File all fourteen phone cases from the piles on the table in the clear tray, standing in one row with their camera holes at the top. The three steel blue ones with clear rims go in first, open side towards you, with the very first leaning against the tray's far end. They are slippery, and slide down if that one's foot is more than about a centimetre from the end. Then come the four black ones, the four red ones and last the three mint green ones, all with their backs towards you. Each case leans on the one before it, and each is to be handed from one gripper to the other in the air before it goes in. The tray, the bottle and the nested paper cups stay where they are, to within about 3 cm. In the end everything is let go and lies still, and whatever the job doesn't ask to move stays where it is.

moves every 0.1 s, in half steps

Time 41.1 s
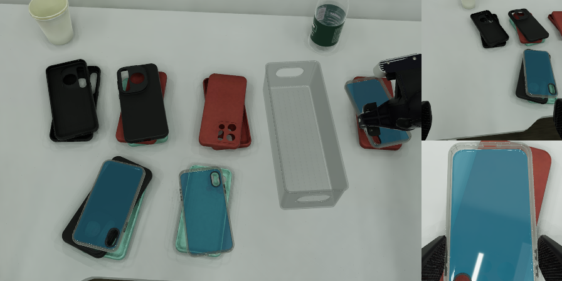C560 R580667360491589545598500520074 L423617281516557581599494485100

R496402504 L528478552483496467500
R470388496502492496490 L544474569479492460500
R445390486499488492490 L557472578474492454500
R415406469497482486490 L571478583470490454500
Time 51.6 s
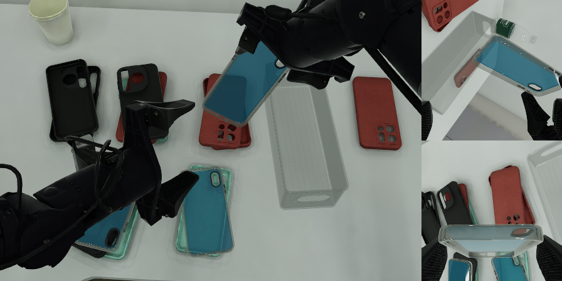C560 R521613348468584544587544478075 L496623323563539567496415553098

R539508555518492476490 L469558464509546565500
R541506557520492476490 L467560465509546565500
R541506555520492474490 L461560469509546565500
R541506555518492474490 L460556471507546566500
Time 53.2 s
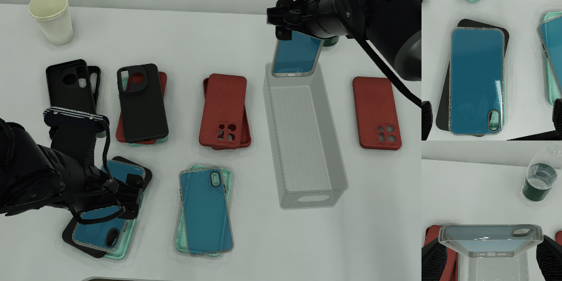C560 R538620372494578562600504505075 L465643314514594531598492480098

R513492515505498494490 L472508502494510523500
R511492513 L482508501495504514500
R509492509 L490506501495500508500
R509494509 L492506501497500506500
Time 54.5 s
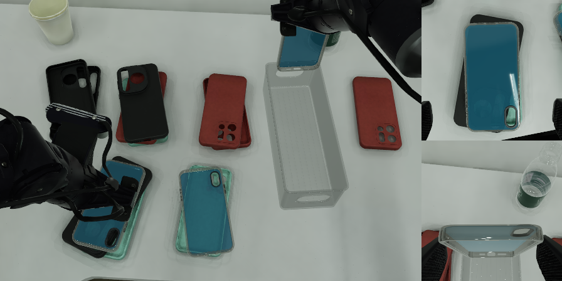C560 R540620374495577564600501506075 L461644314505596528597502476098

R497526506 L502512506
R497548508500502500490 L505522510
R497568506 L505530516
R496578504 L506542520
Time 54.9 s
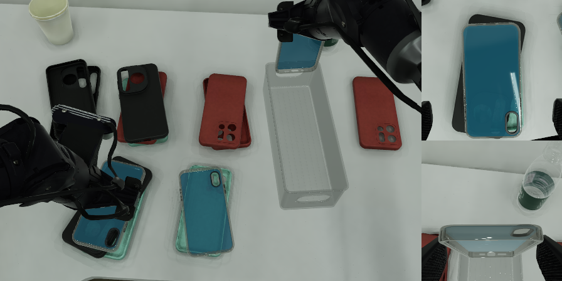C560 R540626376496576565600500506075 L462648315505596527597502476098

R496576500 L505552518
R496566500 L505554516
R496556500 L505552514500500498500
R496540498 L503534510
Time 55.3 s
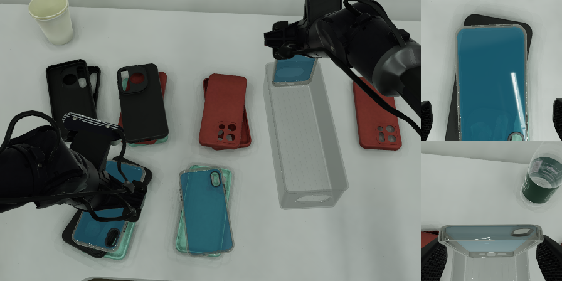C560 R540635377496576565600500506075 L462656318504596527597502476098

R498534500 L502530506
R498532500 L500528504
R498528498 L500524502
R500526500494502500490 L500522502
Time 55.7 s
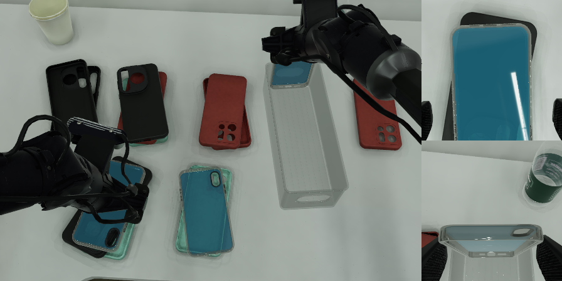C560 R539639378496576565600500507075 L462660319504596527597502475098

R500522500494502500490 L502520502
R500518500494502500490 L500518502
R500510500494502500490 L500516500
R502508502494502500490 L500518500
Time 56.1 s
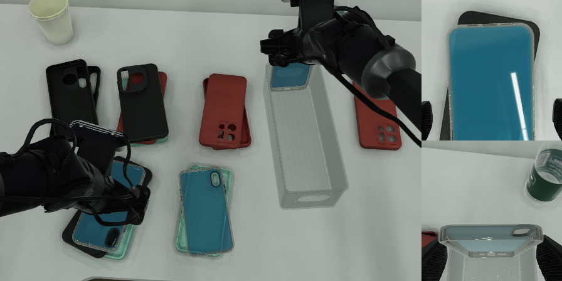C560 R539641379496576564600499506075 L462662319504596527597502475098

R502508500492502501490 L500518500
R502508498492502501490 L500518500
R502506498494502500490 L500512500
R502506496 L500508498
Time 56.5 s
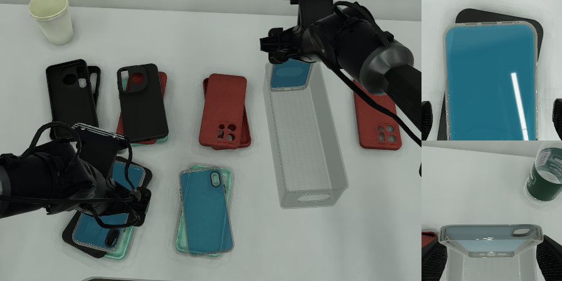C560 R539641380497578563600499506075 L463664319504596527597502476098

R502506496 L500504498
R502504494 L500504498
R500504494
R500504496
R500502496
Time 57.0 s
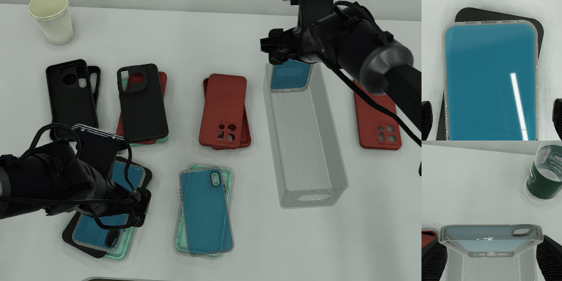C560 R539642380497578562600500506075 L463665319505596527597502476098

hold
hold
hold
hold
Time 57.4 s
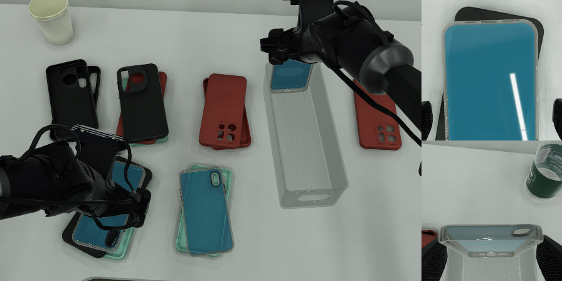C560 R539642380497578562600500505075 L463665319505596527597502476098

R500500498500500500526 L500500500500500500465
R500502498500500500526 L500500500500500500465
R500502498500500500517 L500500500500500500479
L500500500500500500490
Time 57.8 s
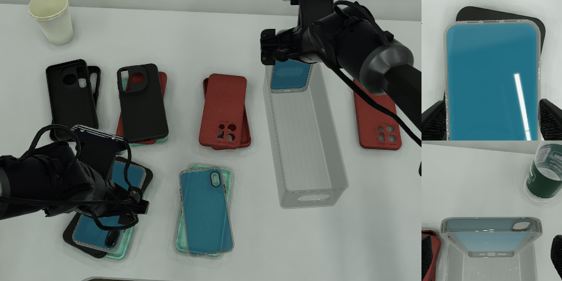C560 R539642380497578562600500505099 L462665319505596527597502476074

L500500500500500500490
L500500500500500500490
hold
R501486488 L500484500
R500472478 L500470502
R496446454502496498500 L506446502496492496490
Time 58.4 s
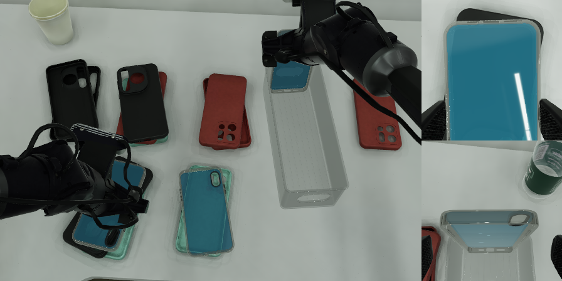C560 R540640377497579562600500505099 L463663319505596527597501476074

R490428433502494496500 L512424501491486493490
R481424409503486488500 L530422498481472484490
R472426398507480481500 L541430491470464478490
R473436386508476477500 L559438483462462471490
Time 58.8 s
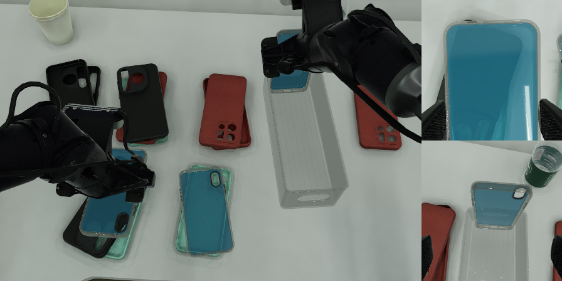C560 R537628363497577563599493513099 L467652320510598519599491493074

R478442381510474477500 L568442476457462467490
R486448377510474475500 L576450468453468464490
R490454376512472475500 L581452461453472460490
R490466372514472473500 L585450459452478456490
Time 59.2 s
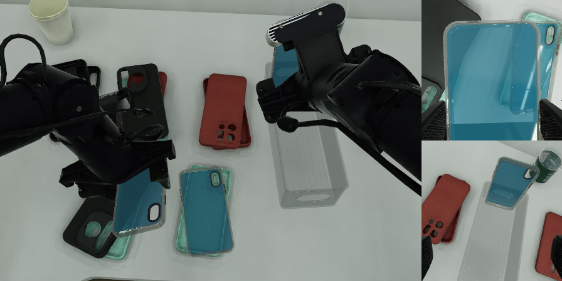C560 R534619342496574567594479529099 L479645316528596499595473517074

R489476370516470473500 L587446459452480454490
R485488371520468472500 L587440461454484452490
R481494371524464474500 L587436465456484449490
R470498376530460477500 L584430473460484447490
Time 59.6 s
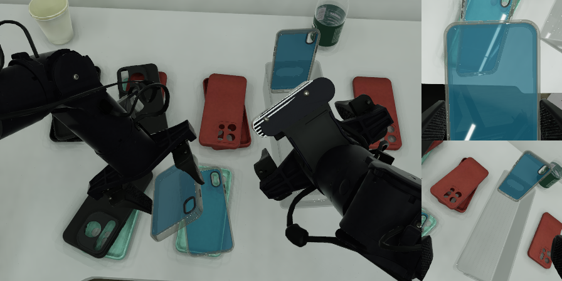C560 R530617319491567574581462544099 L492638310552583482582457538074

R460500381535456481500 L581426481463484445490
R445494390541452491500 L569428490468484448490
R438486399544450500500 L560430497472486454490
R430480425541454509500 L544444498479490464490
